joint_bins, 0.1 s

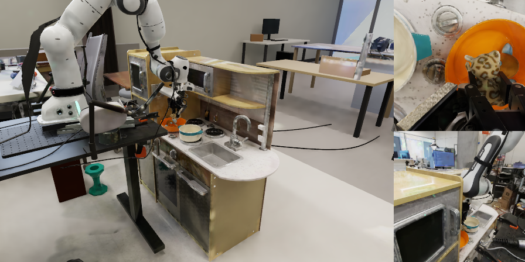R joints -19 46 17 -119 -5 160 -20, 543 18 188, -5 18 -98, -30 94 19, 30. Camera -154 -1280 718, 50 77 -40, 84 -55 0

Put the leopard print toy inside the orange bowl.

128 128 128 128 128 128 128 1
